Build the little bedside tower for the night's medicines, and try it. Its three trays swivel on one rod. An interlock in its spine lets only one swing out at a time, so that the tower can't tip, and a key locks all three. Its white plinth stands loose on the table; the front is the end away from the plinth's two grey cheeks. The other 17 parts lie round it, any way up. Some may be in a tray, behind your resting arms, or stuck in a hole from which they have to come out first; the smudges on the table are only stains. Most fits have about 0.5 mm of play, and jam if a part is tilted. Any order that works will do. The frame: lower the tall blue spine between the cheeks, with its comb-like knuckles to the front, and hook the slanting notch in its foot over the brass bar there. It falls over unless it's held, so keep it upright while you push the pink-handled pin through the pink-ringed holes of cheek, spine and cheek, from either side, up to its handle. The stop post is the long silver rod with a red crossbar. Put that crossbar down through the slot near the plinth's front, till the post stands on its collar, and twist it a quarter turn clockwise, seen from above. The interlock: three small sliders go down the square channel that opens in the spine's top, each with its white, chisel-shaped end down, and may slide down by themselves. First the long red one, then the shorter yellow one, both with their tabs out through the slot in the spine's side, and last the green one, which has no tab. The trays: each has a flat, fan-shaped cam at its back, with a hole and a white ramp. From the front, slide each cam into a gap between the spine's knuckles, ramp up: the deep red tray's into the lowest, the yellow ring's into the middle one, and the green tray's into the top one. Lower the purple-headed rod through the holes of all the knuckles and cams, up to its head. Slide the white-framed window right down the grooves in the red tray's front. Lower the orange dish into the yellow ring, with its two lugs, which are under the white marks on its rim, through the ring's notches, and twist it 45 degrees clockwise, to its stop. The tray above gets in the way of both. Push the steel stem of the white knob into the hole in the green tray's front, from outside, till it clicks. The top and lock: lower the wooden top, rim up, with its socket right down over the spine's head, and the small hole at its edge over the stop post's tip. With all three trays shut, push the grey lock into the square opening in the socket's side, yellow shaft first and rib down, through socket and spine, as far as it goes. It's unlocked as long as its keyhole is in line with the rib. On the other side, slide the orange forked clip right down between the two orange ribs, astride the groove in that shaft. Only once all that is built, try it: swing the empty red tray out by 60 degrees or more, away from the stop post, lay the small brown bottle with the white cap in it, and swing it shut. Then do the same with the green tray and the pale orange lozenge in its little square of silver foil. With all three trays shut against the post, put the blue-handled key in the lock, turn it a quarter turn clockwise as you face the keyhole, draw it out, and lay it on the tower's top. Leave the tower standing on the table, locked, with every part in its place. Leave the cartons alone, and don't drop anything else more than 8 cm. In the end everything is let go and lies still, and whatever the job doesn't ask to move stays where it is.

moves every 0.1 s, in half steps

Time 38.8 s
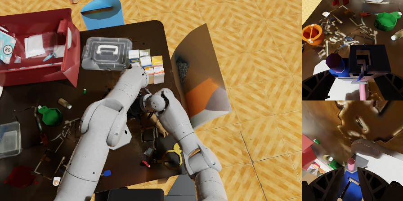C568 R456780348422563502539550422024e545734278 L443766339444578472457501590068e465666297

hold
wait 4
L512482508e507496496
L538448519e524492488
L544436527e529490485
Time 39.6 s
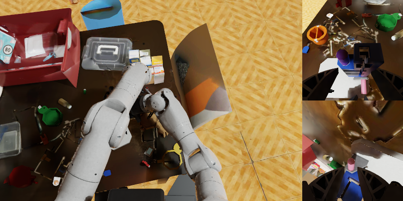C568 R456780348422563502539550422024e545734278 L448760340444578471455502590068e467665297

L526464520e517492490
L504490507
hold
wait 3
L504494499500502492500e497484497
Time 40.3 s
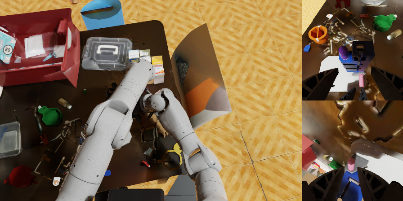C568 R456780348422563502539550422024e545734278 L450757342445579472457501590068e468663295

L521482493498502477500e492456491
L536470491499500466500e489436487
L532470497502500471500e489446487
L515482500502500486500e494472492
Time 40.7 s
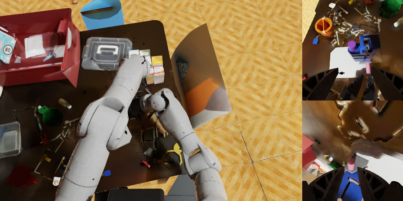C568 R456780348422563502539550422024e545734278 L456753341460587472459510591068e467655293

L502494501
L501500498
hold
hold
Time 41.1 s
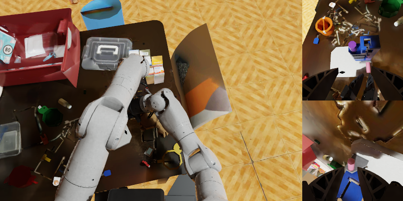C568 R456780348422563502539550422024e545734278 L456753340461588472459510591068e466653293

L500500500e498498499
L496502499502498494500e492490500
L490502499504498487500e485476496
L486502498507496481500e475462493
L486500498511490476500e468452489
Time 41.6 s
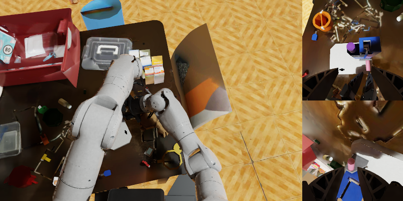C568 R456780348422563502539550422024e545734278 L454754340471593475458511590068e463648292

L495498496515486469500e461444483
L501494498522482467500e457436475
L510488501529476465500e453430468
L517480505533470464500e448430462
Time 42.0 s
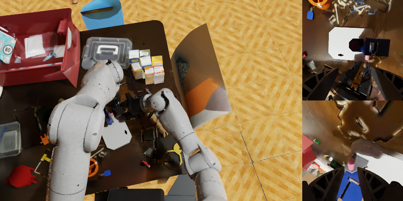C568 R456780348422563502539550422024e545734278 L456754341498600491448507585068e454636287

L517470507535464464500e446432456
L514462508536460467500e446436449
L506458508535454471500e447442445
L499456502532452474500e449448444
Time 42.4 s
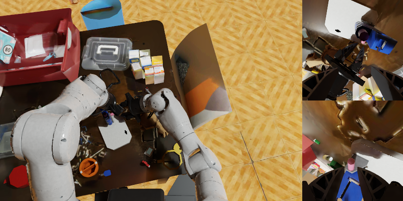C568 R456780348422563502539550422024e545734278 L458747343519596521425500566068e444624277

L487456494528452481500e452454443
L479460486523452486500e455462446
L476468481518458488500e462470452
L477476479513466491500e468478460
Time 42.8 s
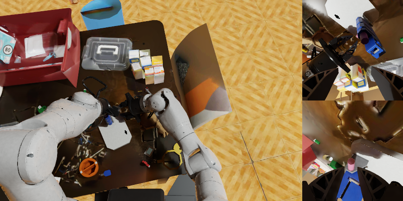C568 R456780348422563502539550422024e545734278 L454740341517589542408500538068e436617267

L481484480508474494500e476484468
L487490486505484497500e487490482
L495496495502494499500e494496492
L501498498
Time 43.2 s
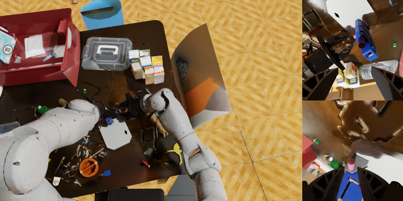C568 R456780348422563502539550422024e545734278 L451739339514588546404500529068e433615264

hold
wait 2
L498508493501492498500e501502502
L485528473502476499500e504504507
L469544449504464501500e507506512
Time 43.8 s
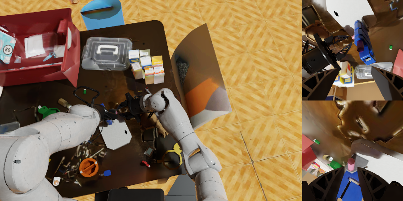C568 R456780348422563502539550422024e545734278 L449741336509586550401501517068e433615264

L467540447499470504500e507506512
L484522468497488503500e504504507
L498506493
hold
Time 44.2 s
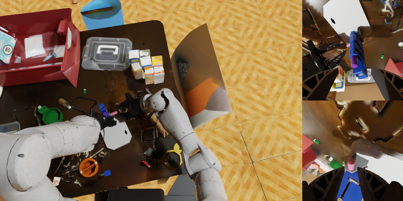C568 R456780348422563502539550422024e545734278 L446745331503586550400499508068e434616266

hold
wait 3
L501508504500500500468
L500514508500500500468
L500518508500500500482
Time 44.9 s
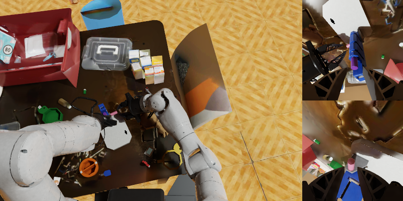C568 R456780348422563502539550422024e545734278 L446747332503586551400499508037e434617268

L500516508
L501510504
L501508504
L500510506
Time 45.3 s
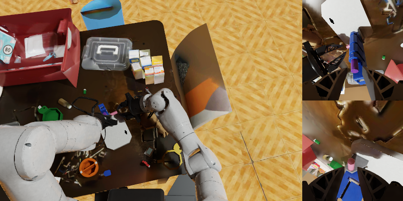C568 R456780348422563502539550422024e545734278 L446749333503586550400499508037e434618270

L500512506
L500510506
L499510504
L499508504
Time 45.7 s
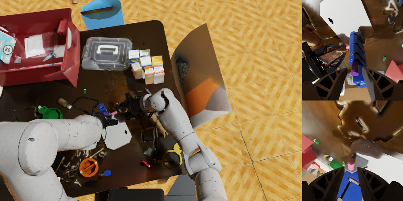C568 R456780348422563502539550422024e545734278 L446752334503586550400499508037e435620273

L499508504
L499504504
L499504504
L500506506
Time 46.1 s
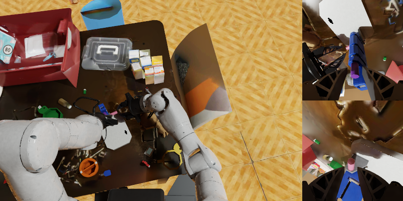C568 R456780348422563502539550422024e545734278 L446753334503586550400499508037e435621274

L500506506
L499506504
L499506504
L499506504
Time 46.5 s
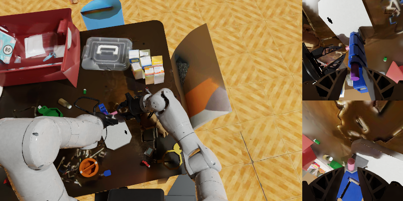C568 R456780348422563502539550422024e545734278 L446754335503586550400499508037e435622275

L501506504
L501506504
L501506504
L499504504500500500463
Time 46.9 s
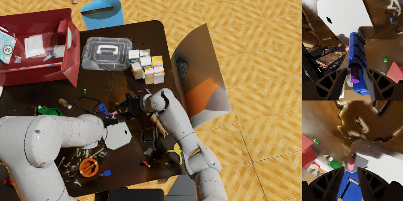C568 R456780348422563502539550422024e545734278 L446755335503586550400499508029e435623276

L499502502500500500463
L499500502500500500478
L499500502500500500486
L499500502500500500486
L500500500500500500486
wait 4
L500492500
